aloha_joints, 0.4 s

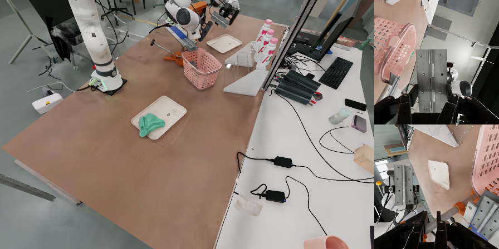R joints 54 3 -20 -125 83 130 -8, 444 -49 327, -3 87 -48, -31 -47 -83, 22. L joints -8 16 -12 -124 -102 106 31, 510 98 339, 2 -100 0, 34 0 94, 56. Camera 845 -1154 858, -22 54 -81, 90 44 5
[-0.141, 0.271, -0.213, -2.156, -1.789, 1.845, 0.533, 0.63, 0.936, 0.056, -0.356, -2.182, 1.453, 2.269, -0.134, 0.26]

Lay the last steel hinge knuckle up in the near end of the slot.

[-0.141, 0.271, -0.213, -2.156, -1.789, 1.845, 0.533, 0.18, 0.851, 0.266, -0.359, -2.055, 1.815, 1.990, -0.369, 0.25]
